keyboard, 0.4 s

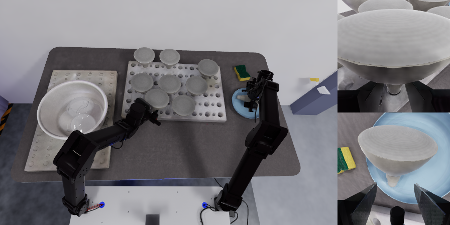R 484 841 520, 14 92 36, -13 38 -92, 60. L -11 855 437, 52 50 69, 80 0 -60, 33. Camera 925, 6 90 44, 100 -7 0

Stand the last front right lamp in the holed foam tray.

R> d7 f38 w19 k1 e6 l2 x12 L> d1 f13 w1 x33
